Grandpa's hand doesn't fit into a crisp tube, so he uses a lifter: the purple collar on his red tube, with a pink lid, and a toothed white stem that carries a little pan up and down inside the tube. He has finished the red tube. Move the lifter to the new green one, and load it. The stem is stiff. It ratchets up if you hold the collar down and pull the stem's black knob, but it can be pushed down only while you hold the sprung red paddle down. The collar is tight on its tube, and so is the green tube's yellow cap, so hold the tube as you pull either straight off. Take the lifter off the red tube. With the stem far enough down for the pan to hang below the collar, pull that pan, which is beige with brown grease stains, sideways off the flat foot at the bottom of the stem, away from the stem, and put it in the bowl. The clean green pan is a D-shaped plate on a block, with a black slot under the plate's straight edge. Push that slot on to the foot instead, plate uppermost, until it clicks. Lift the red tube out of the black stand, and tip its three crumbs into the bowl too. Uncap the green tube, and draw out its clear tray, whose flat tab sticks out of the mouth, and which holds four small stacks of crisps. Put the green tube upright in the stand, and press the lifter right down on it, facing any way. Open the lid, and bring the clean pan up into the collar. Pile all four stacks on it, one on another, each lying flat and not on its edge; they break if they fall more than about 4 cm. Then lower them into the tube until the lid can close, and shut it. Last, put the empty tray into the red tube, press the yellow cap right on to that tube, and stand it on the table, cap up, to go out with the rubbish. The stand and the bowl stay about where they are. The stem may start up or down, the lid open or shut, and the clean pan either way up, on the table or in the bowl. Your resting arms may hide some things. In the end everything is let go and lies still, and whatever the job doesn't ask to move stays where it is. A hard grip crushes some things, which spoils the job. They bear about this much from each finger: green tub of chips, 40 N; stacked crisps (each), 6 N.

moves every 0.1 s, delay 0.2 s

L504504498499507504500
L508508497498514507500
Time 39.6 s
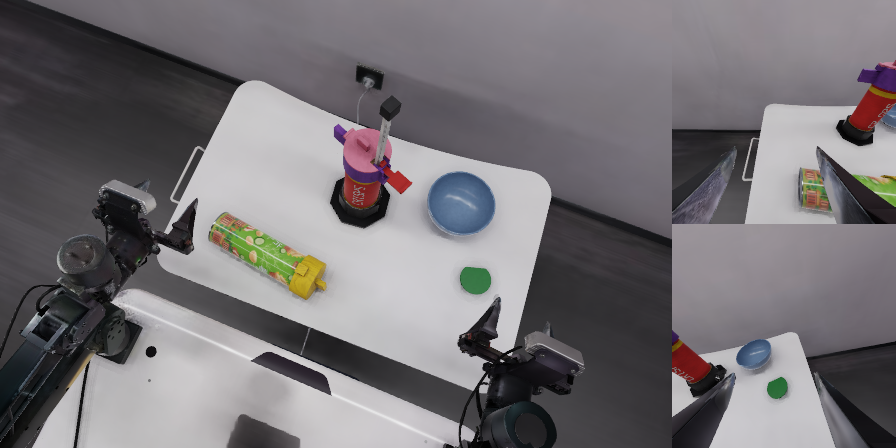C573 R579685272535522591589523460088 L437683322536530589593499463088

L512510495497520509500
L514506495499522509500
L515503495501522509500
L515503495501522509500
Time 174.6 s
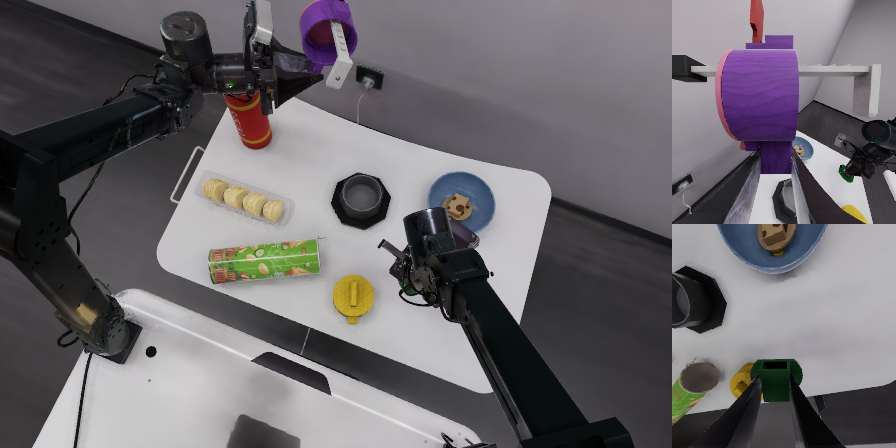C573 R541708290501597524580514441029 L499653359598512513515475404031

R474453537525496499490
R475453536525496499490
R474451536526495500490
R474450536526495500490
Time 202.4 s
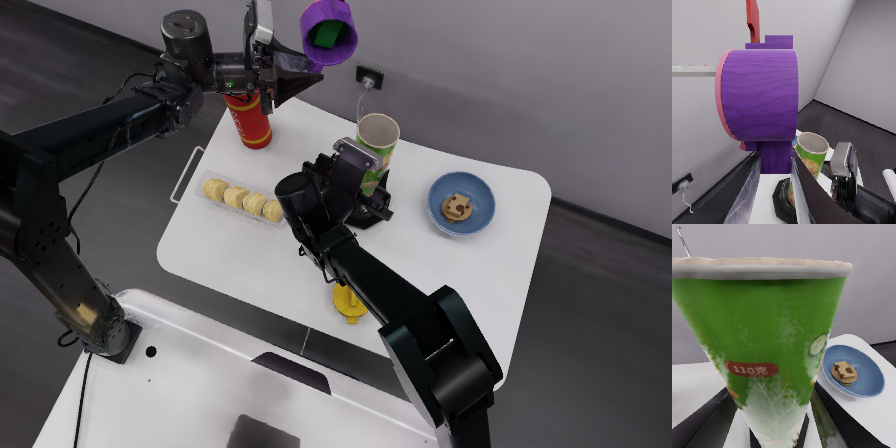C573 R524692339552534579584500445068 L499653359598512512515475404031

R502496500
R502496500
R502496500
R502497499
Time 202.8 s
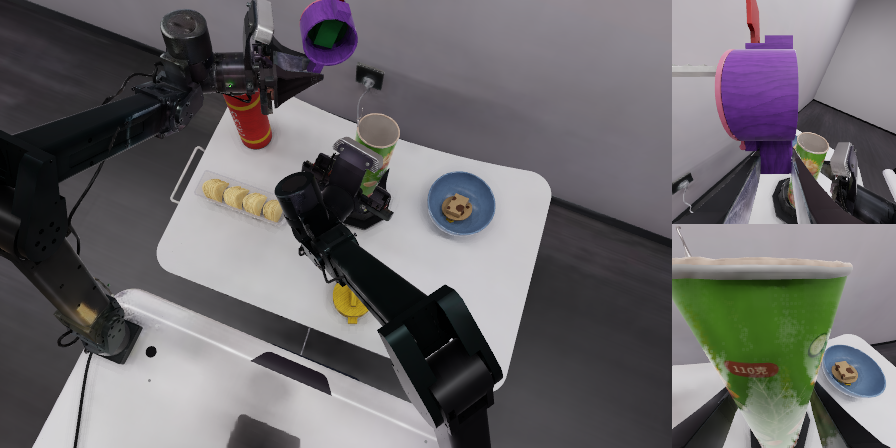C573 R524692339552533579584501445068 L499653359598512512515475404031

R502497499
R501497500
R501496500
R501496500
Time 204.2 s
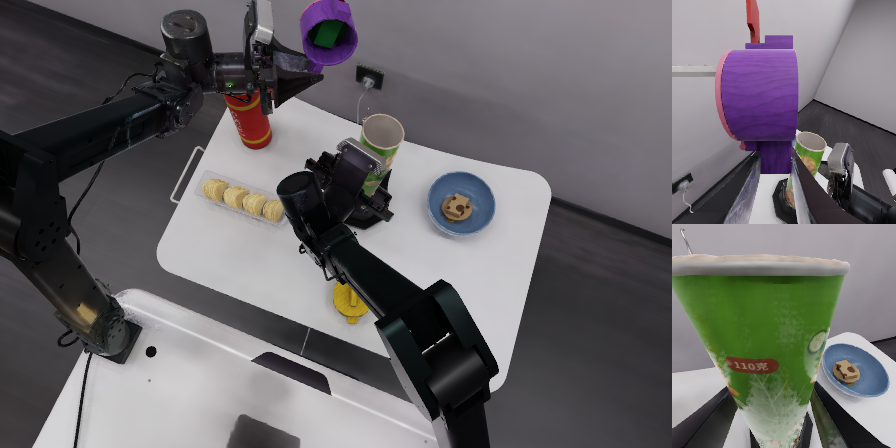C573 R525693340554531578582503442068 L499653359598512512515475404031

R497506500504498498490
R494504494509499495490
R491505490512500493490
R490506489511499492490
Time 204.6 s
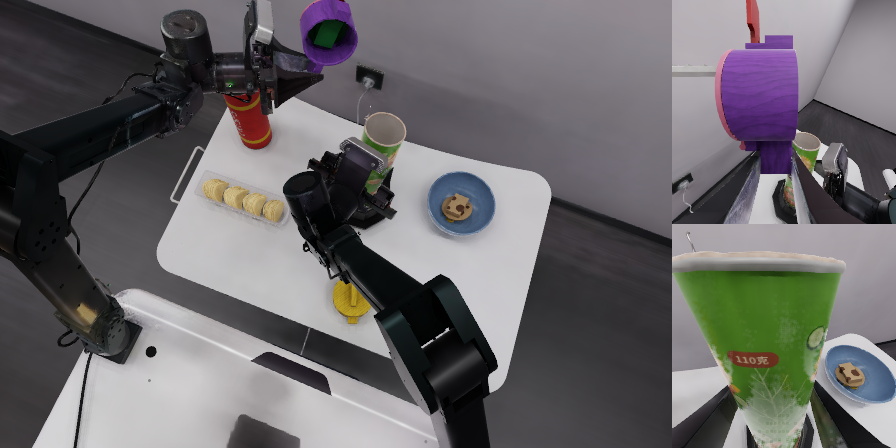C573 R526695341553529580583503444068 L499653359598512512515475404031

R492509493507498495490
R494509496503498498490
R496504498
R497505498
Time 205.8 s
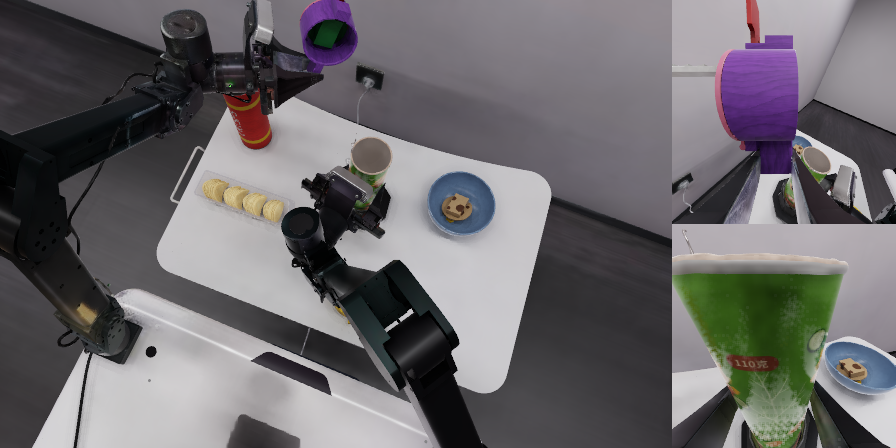C573 R523701337556513582582504443068 L499653359598512512515475404031

R498509501498497501490
R498510501498497501490
R498509501498497501490
R498509501498497501490
R498509501498497501490
R498509501498497501490
R498509501498497501490
R498509501498497501490
R498509501498497501490
R497509501498497501490
R497509501498497501490
R499504501499499500490 L502502498508500502490
R500500500500500500490 L504504496515499505490
R500500499500500500520 L505505494519498507490
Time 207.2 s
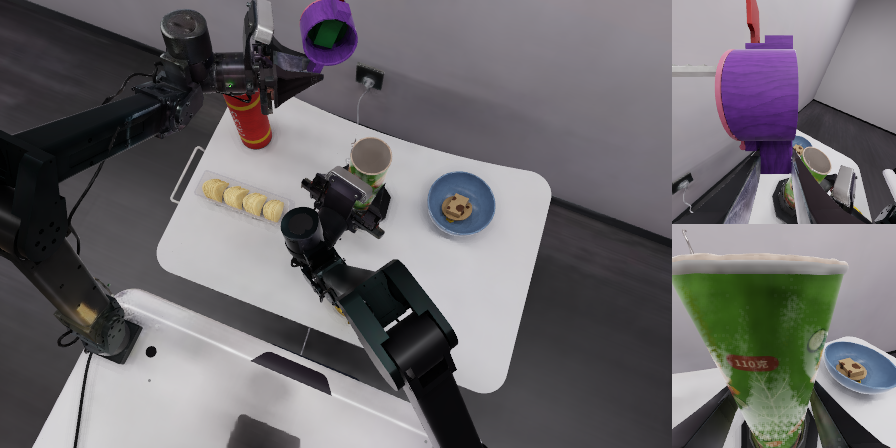C573 R523701337557513581582504442068 L499653359598513513515476404031

R500501499500500500520 L505506494520498508490
R500501500500500500516 L504508495520498508490
L504508496520498508490
R500497500 L504508495520499508490
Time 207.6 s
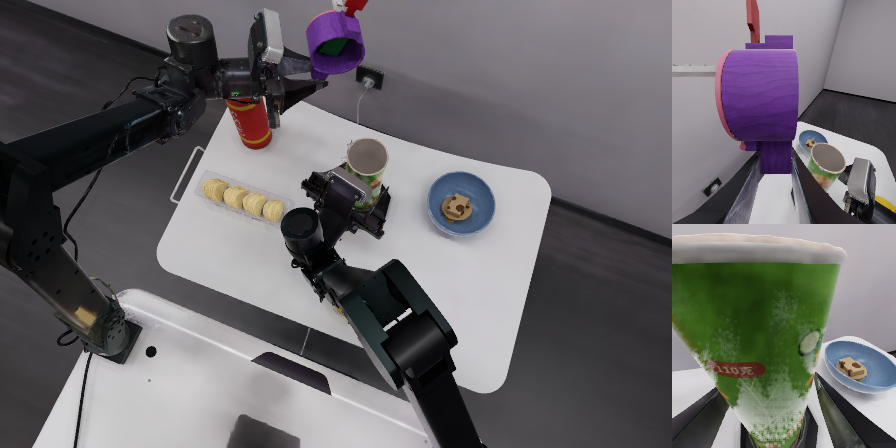C573 R523702337556513582582503443086 L501654356597516517517500402031

R500496500 L504507495520498508490
R500496500 L504507495520498508490
R500497500 L504507495520498508490
R500496500 L504507496520498508490
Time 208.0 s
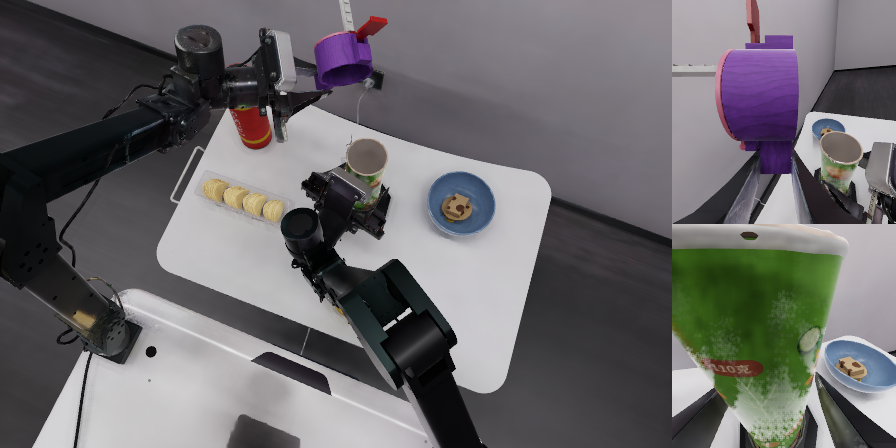C573 R523702337556514582582503443087 L502656354595520523517527405031

R500496500 L504507496520498508490
R500496500 L504506496521498507490
R500496500 L504504496521499507490
R500497500 L504503496521499507490
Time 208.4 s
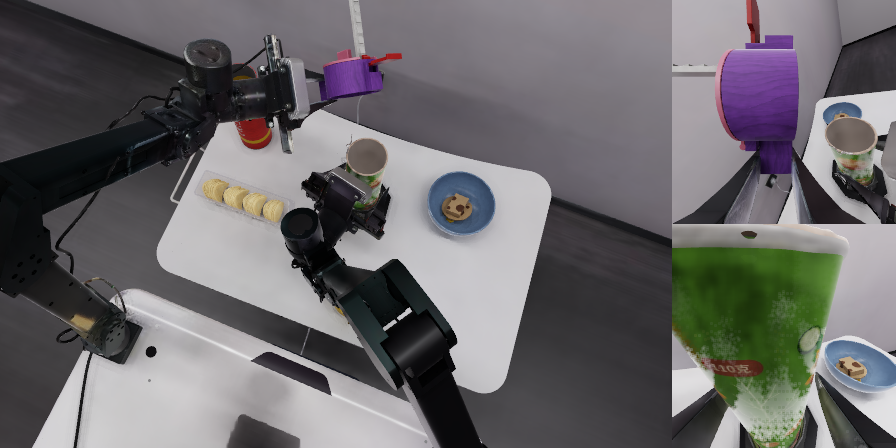C573 R523702337556514582582503443087 L504659351593523530515552416031

R500497500 L504503496521498507490
R492495488 L504504496521498507490
R483493476 L504504496520498506490
R485492479 L502501498514498504490
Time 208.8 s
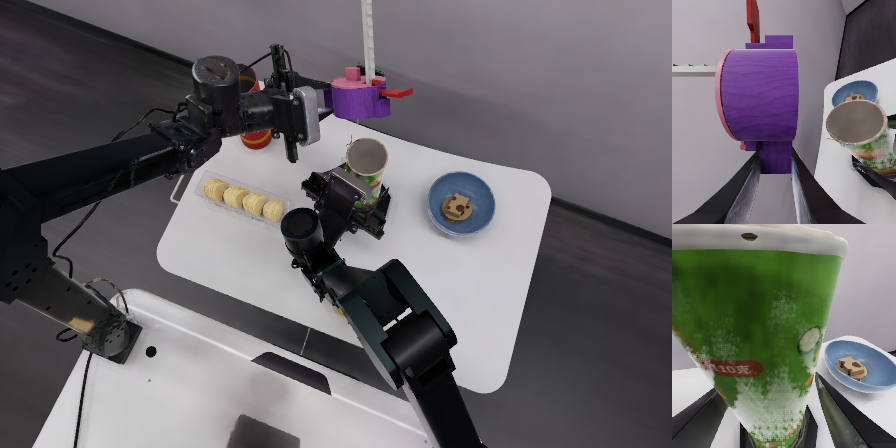C573 R523702336556514582582503443087 L506661349590523537509573432031

R487489479501499501500 L502501498514498504490
R489488473499498500500 L503501497516498505490
R490489479 L503502497512499504490
R498483484499491500500 L503502498513499504490
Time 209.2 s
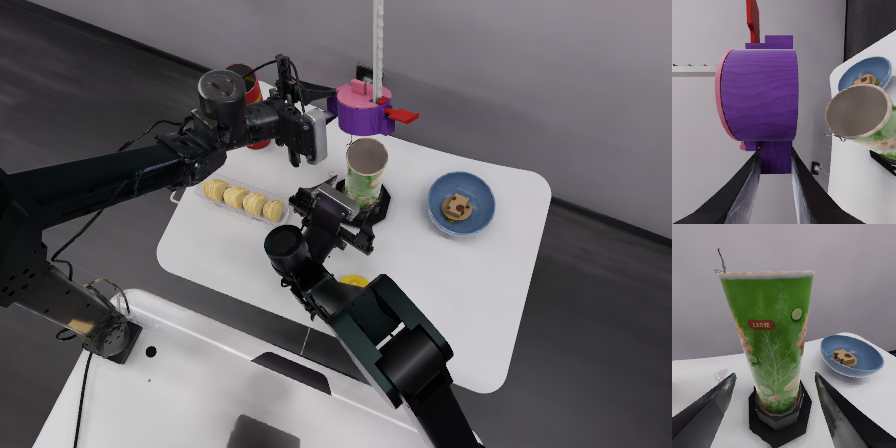C573 R517701328554514583583502445087 L507662348588521542504586449031

R509477485497485499500 L503502498517498505490
R513469484497481500500 L504506496517498505490
R514471482497480500500 L503509497516498505490
R509481487498486499500 L502508499510498503490
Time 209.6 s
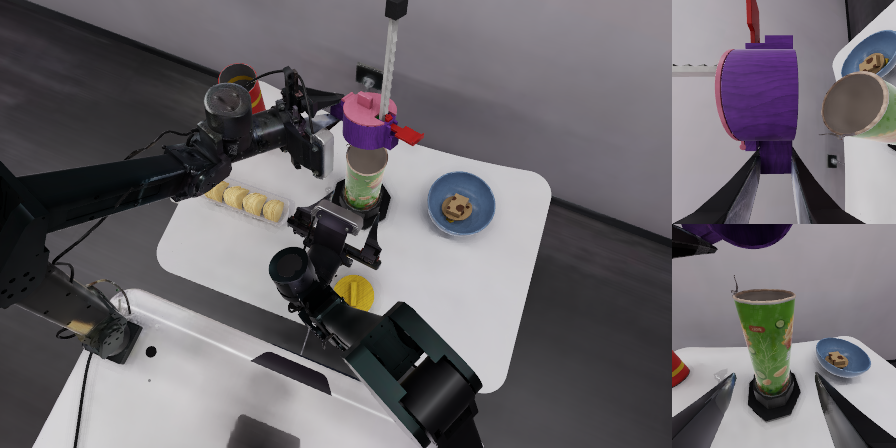C573 R518694320543517589590500457087 L509663346587518546499594466031

R511483487498488499500 L501511500505499501490
R516482482497486499500 L500513501
R518482482497486499500 L500515501
R518484482497486499500 L500509501
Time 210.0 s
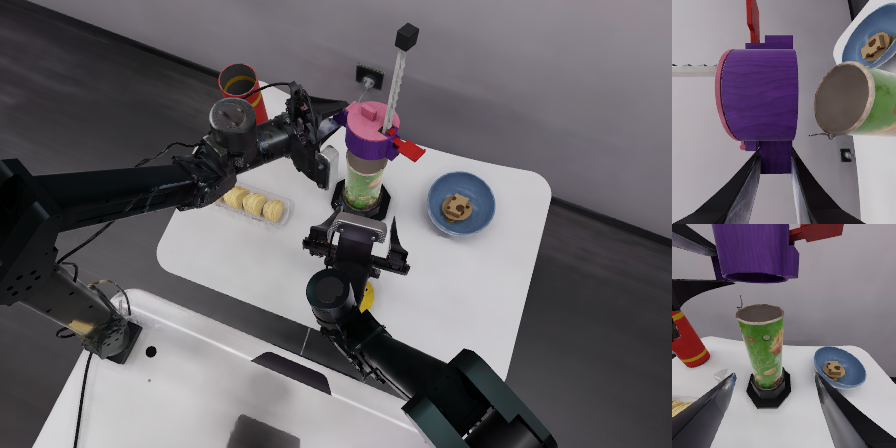C573 R523687314525521595597498475087 L509667345586516549495597477031

R520486479497485499500 L500504501
R522485477497485499500 L500502501
R511492486497490498500 L499503500
R512494486497490498500 L499503500
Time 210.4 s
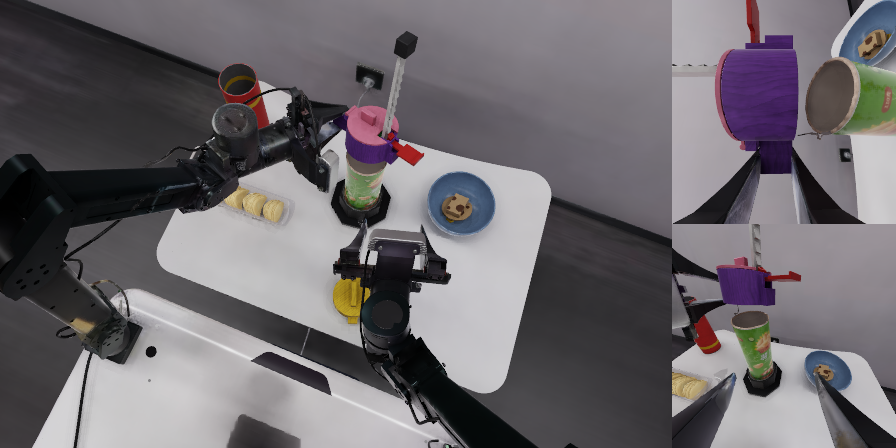C573 R531680307508525597600499492087 L509669345586515549495597478031

R519493481497488498500 L500503500
R524488477498486499500 L500503501
R513495484497489499500 L500503501
R512498483496487498500 L500503501
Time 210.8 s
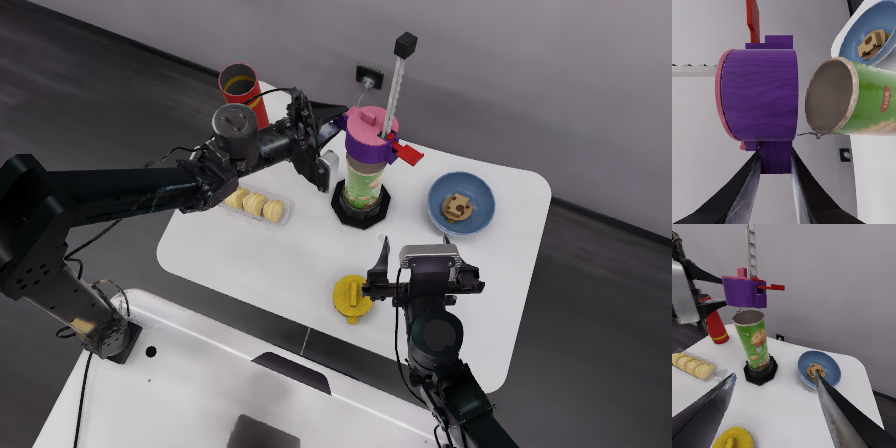C573 R539676301496527596600499504087 L509669345586515549495597478031

R518497481497487498500 L500502500
R517495480498486499500 L500502500
R510498484497487499500
R507498487498488499500
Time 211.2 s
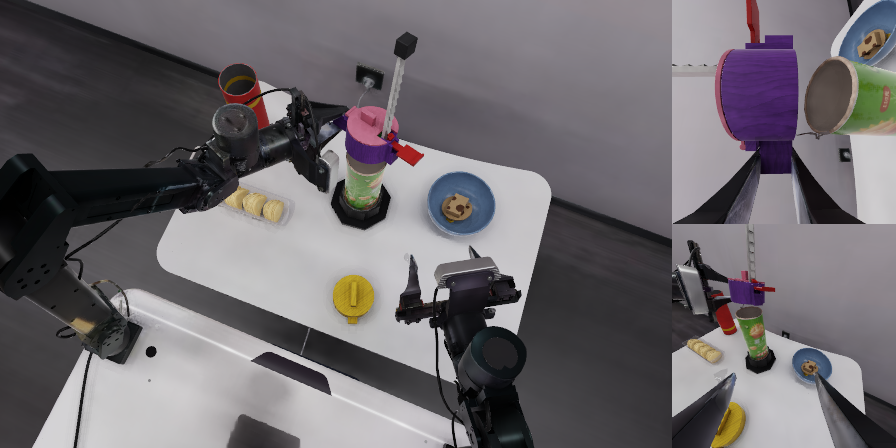C573 R546674294484530594598499517087 L509669345586515549495597478031

R506497490499490499500 L500502500
R506497492500491499500 L500502500
R504496493500492500500
R503496494501493500500
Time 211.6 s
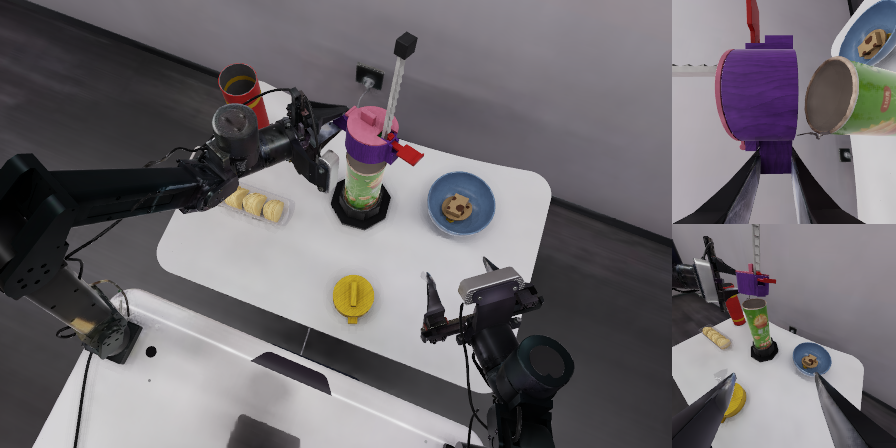C573 R551674289473533590596501528087 L509669345586515549495597478031

R502496495501493499500
R503496496501493499500
R503496496501494499500
R502497496501495499500
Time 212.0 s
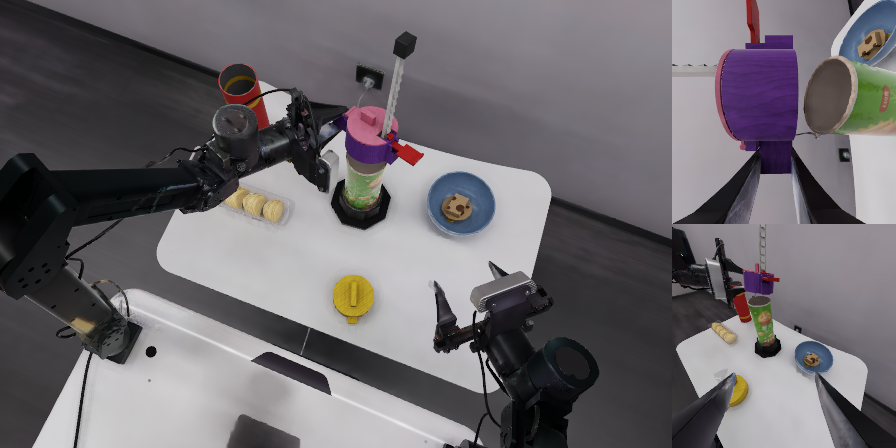C573 R552674287467534588594502535087 L509670345586515550496597477031

R500497498501496499500
R498497499501497499500
R498496500
R499496500
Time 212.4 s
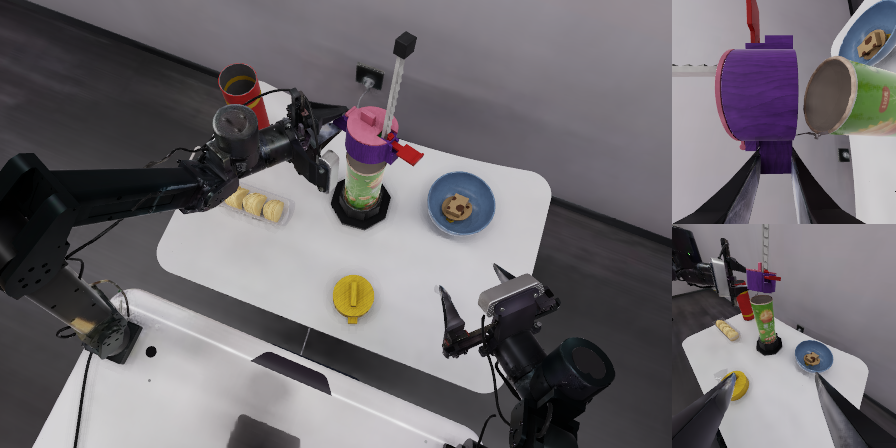C573 R554674286464534587593502538087 L509670345586515549496597477031

R499496501
R498496501
R499496501
R499496501
R499496500
R499496500
R499497501
R499497501
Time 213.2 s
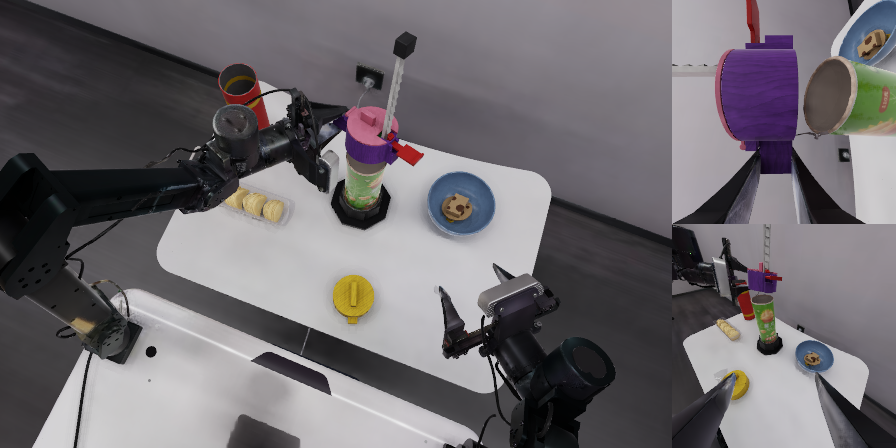C573 R553674286463535586592502538087 L509670345586515550496597477031

R499496501
R499496501
R499496501
R499496501 L500503500
R499496501 L500507500
R499496501 L500510500
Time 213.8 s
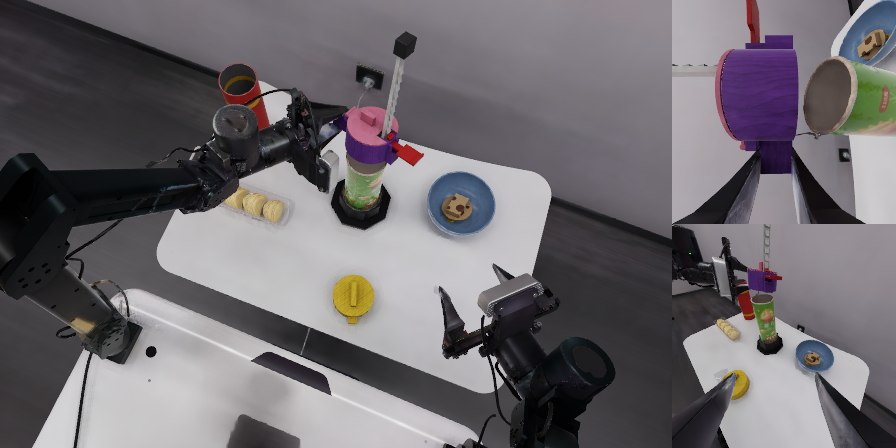C573 R553674286463535586592502538087 L509670345586515550496597477031

R499496501 L500510501
R499496501 L500509501
R499497500 L500508501
L499504498
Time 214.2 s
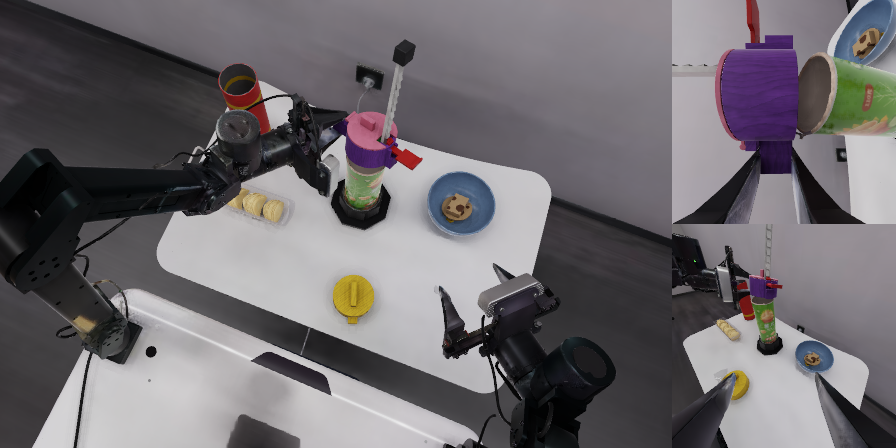C573 R553673286463534586592502539087 L509674345585516549495597477031

L498501495
L498499493
L499496493
L499494496505501498490
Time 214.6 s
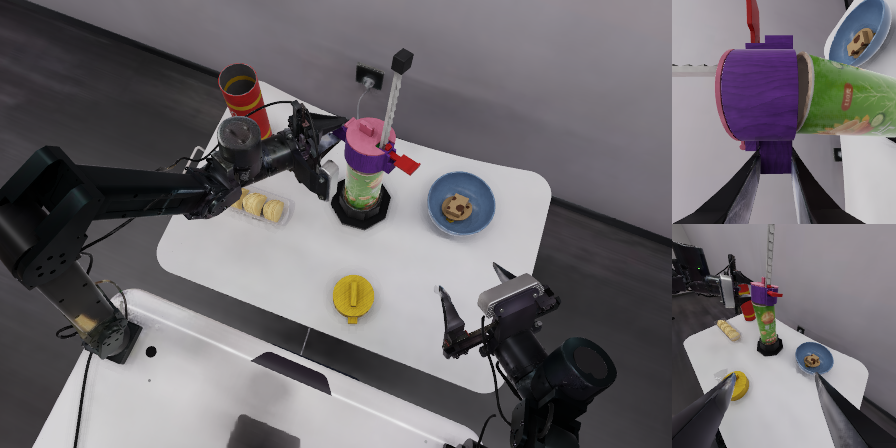C573 R553673286463534587592501539087 L509677344585517549495597476031

L499495498510501497490
L499496499513500497490
L500497499514500497490
L500496499514500497490
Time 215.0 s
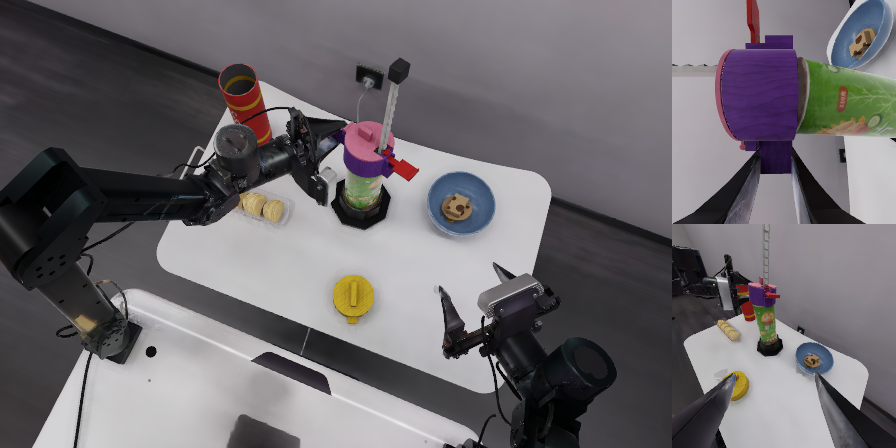C573 R553673286463534586592501539087 L509676343586511550497598483031

L500495500514500497490
L500496501509500498490
L500498503505500499490
L500507502502500503490
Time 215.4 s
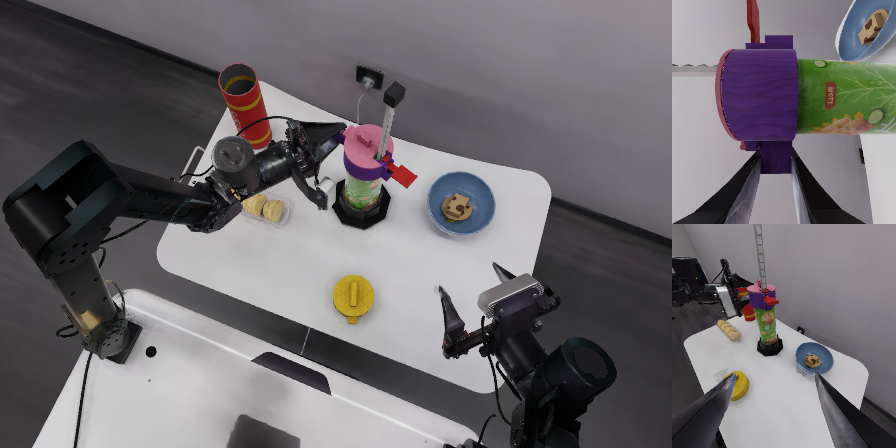C573 R553673286463534586592501539087 L509676342586501551501600498031

L499515501500500505490
L499522499499500507490
L498531499498500509490
L497533499498500509490
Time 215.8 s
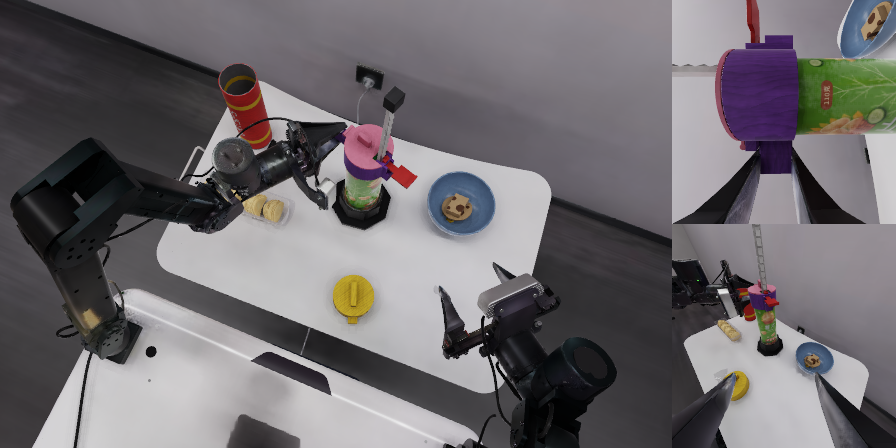C573 R553673286463534586592501539087 L509676343586499551501600501031

L497535499497500509490
L498533498496500509490
L498524499497500506490
L498524499496500507490
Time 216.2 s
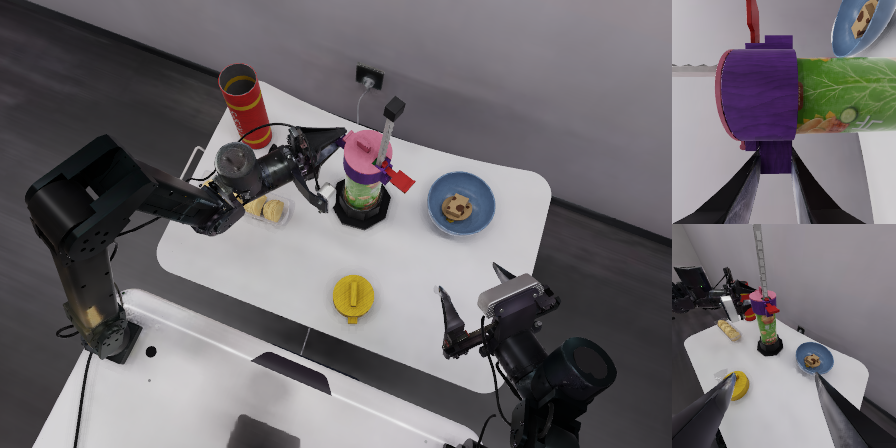C573 R553673286463534586592501539087 L509681343586500551499600502031

L498524499496500507490
L498525499496500508490
L498525499496500508490
L498525499495500508490
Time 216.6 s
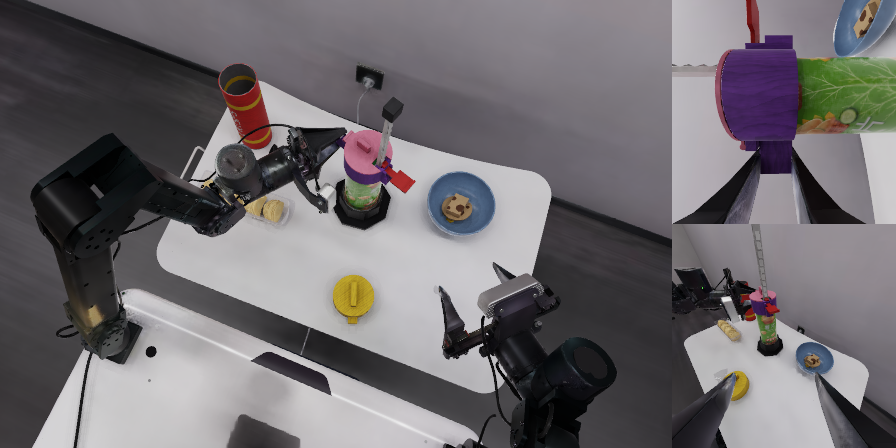C573 R553673286463534586592501539087 L509681343586498551501600502031

L497525499495500508490
L498516499496500505490
L499506500497500502490
L499503501498500501490
L500500501499500500490
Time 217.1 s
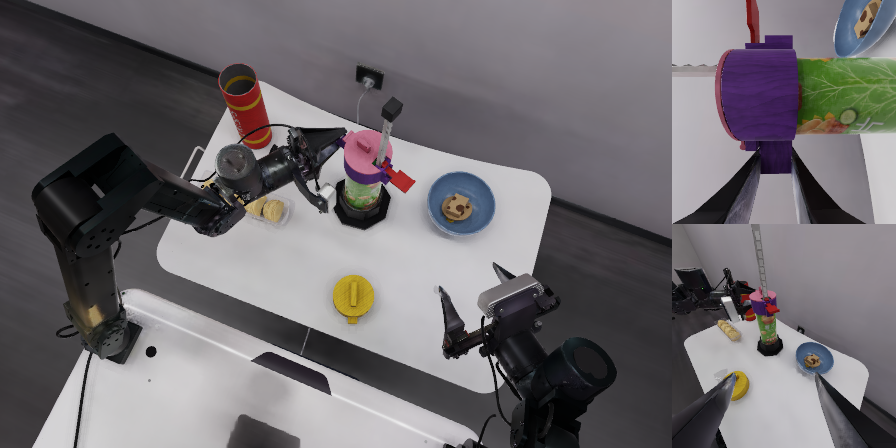C573 R553673286463534586592501539087 L509681343586498551501600502031

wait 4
L500499500
hold
L500499500500500500517
L500499500501500500517
L500499500501500500515
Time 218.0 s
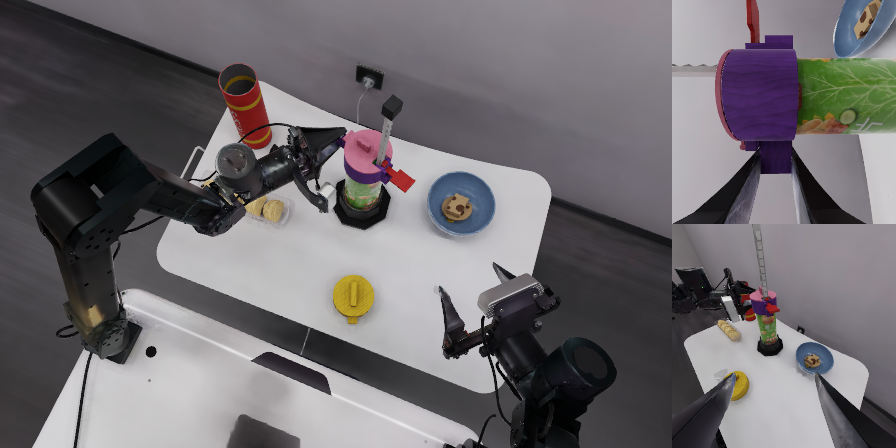C573 R553673286463534586592501539087 L509681343586499551501600501032

hold
hold
hold
hold
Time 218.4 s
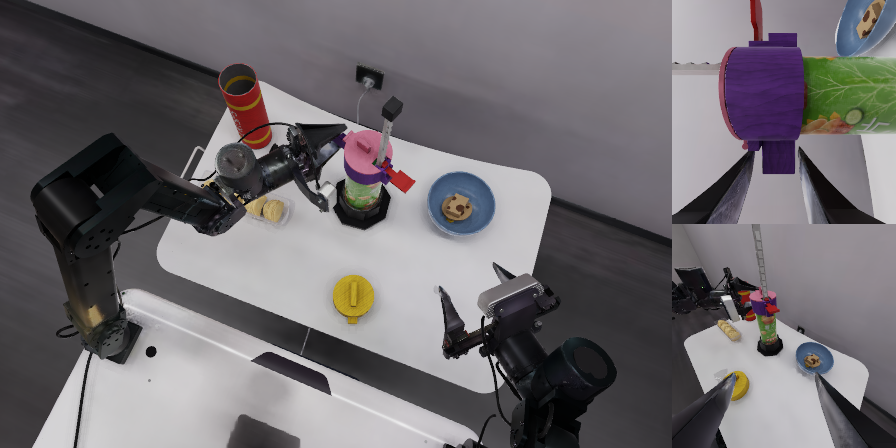C573 R553673286463534586592501539087 L509680343586498551502600502047

hold
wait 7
L487501492
L473501485
L480497489
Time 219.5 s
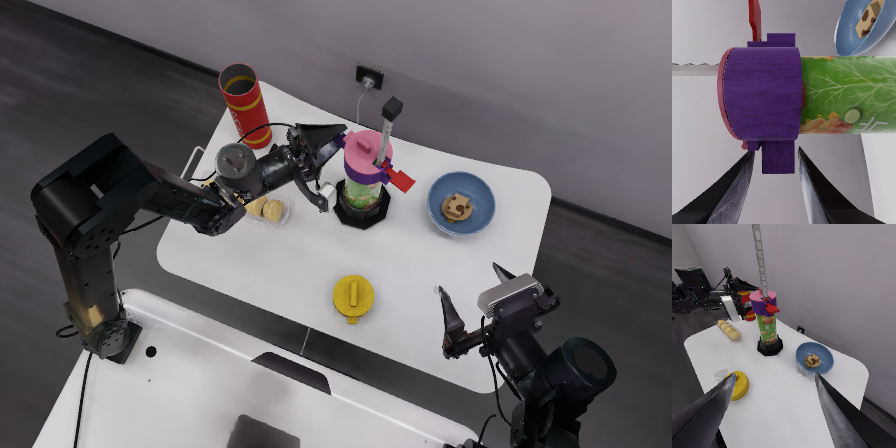C573 R553673286463534586592501539087 L508681342586499551501600502047

L481495490499500497500
L476496485497499497500
L482493485491497494500
L493490489486495490500
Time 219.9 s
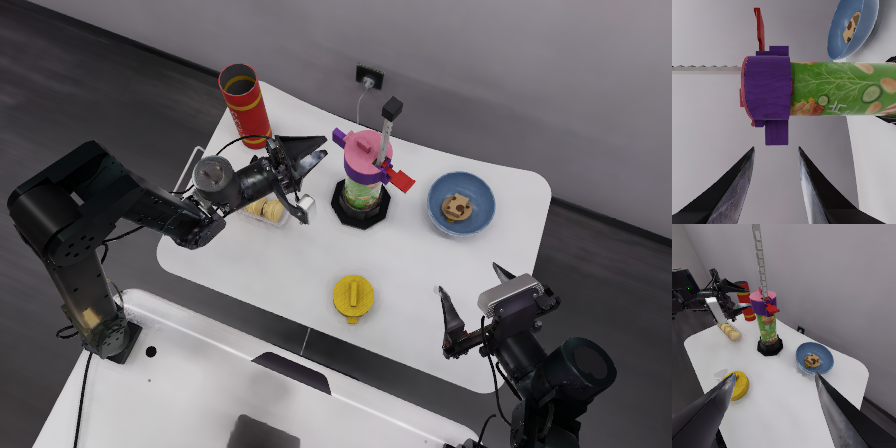C573 R553673286463534586592501539087 L499681337586499551501600500047

L499490492482493489500
L500492493481492489500
L500492493481492489500
L499494493480492490500
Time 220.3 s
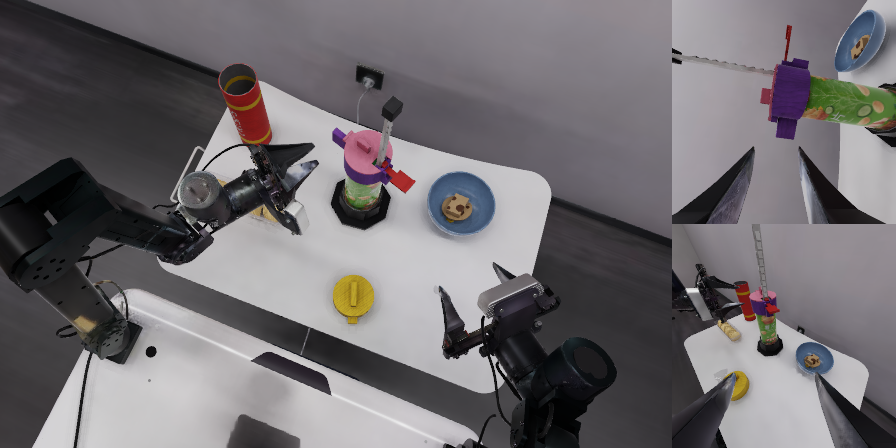C573 R553673286463534586592501539087 L497677332583498556512598485047

L499493493480493490491
L499493493480493490491
L500494493480493490495
L501494493480492490500
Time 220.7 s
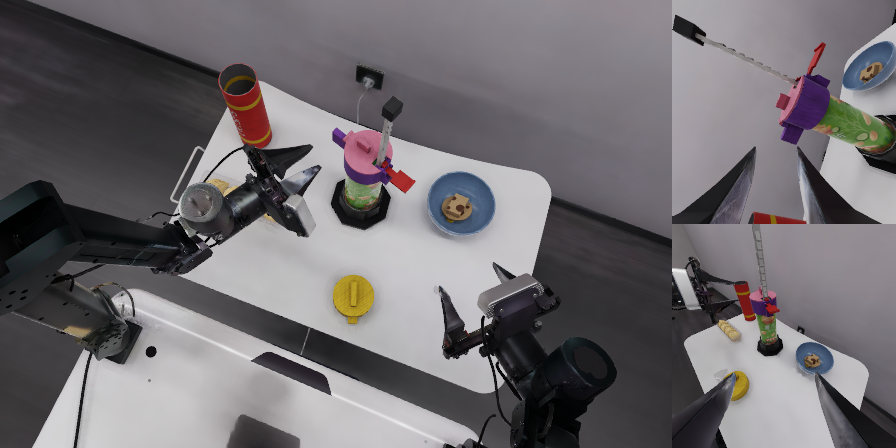C573 R553673286463534586592501539087 L497672329578501563527590465042

L501493494480492490500
L501492494480493490500
L502494495480493490500
L504495495480493491500
